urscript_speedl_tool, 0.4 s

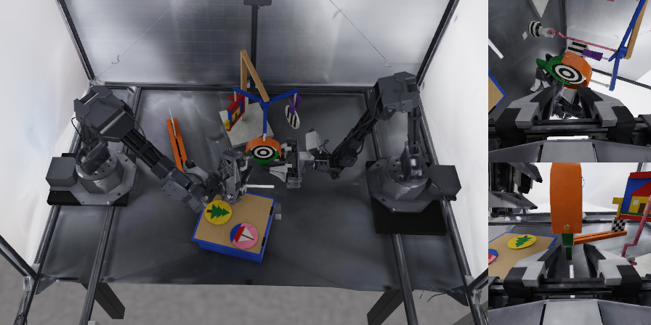R 63 1065 744, -100 0 4, 4 -1 100, 35. L 16 991 687, 57 32 76, 2 -93 37, 33. Camera 1206, 0 82 57, 100 0 0

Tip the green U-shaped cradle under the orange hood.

speedl(in_tool([-0.001, 0.000, 0.006, 0.00, 0.00, 0.00]), a=5) # right
rq_move(93) # right
speedl(in_tool([0.001, 0.000, 0.001, 0.00, 0.00, 0.00]), a=5) # left
rq_move(110) # left
